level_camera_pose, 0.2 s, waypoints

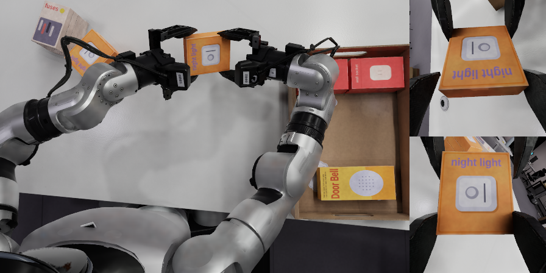R -50 625 194, -88 33 34, 6 -62 78, 63. L -101 610 189, 65 63 43, -9 62 -78, 77. Camera 740, -13 99 7, 99 13 0
R488656298412533534506438578063 L475652297565563543491562422077

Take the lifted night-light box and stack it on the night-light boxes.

R488655299412531536509437577050 L475652298566561544491564424078
